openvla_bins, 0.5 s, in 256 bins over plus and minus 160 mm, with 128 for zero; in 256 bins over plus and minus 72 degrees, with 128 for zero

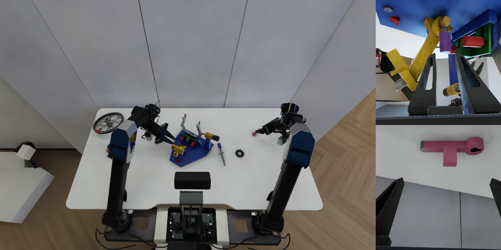R 414 13 1065, -27 10 96, -85 44 -29, 96. L -79 79 999, 71 52 48, 22 -81 55, 24. Camera 951, -1 -57 -82

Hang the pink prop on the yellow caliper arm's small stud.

123 132 139 129 127 127 83 105 125 118 147 123 149 253
